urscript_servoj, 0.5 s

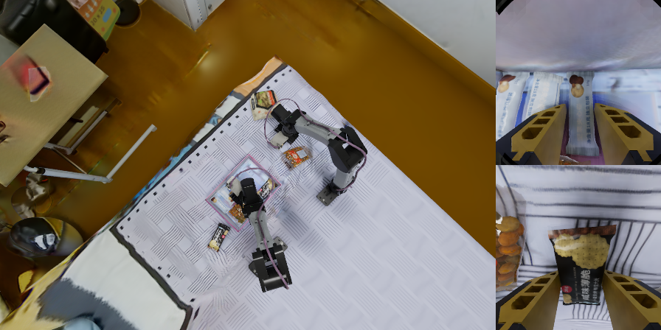R joints -2 114 73 -49 0 -95, 350 -240 13, 0 1 -100, 100 6 0, 51. L joints -29 96 40 -6 -21 -26, 330 118 19, 56 11 -82, 7 -99 -8, 39. Camera 281 84 1085, 9 -8 -99, -70 -71 0
servoj([-0.0290, 1.9909, 1.2670, -0.8499, -0.0072, -1.6600]) # right
rq_move(116) # right
servoj([-0.4999, 1.6790, 0.7024, -0.0971, -0.3734, -0.4532]) # left
rq_move(149) # left

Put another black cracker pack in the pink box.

rq_move(123) # right
servoj([-0.5005, 1.6289, 0.7699, -0.2147, -0.3660, -0.4491]) # left
